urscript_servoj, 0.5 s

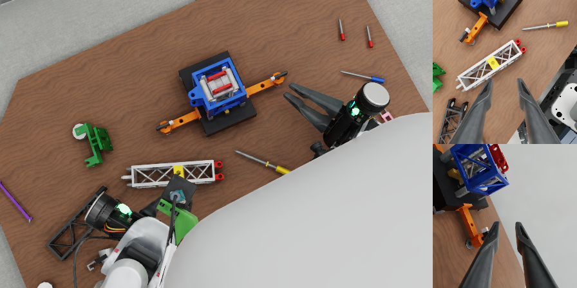R joints -2 -20 12 16 -42 -14 -33, 277 -143 97, 86 50 1, 23 -41 88, 18. L joints -12 33 -33 -36 -29 -11 66, 213 68 136, 39 -49 -78, -83 -56 -7, 26. Camera 151 45 817, 15 -8 -99, -45 -89 0
servoj([-0.0431, -0.3570, 0.2153, 0.2858, -0.7362, -0.2511, -0.5702]) # right
rq_move(145) # right
servoj([-0.2158, 0.5765, -0.5767, -0.6224, -0.5092, -0.1847, 1.1584]) # left
rq_move(97) # left

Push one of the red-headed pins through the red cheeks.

servoj([0.0695, -0.2858, 0.0869, 0.1519, -0.6129, -0.1096, -0.4369]) # right
rq_move(138) # right
rq_move(99) # left
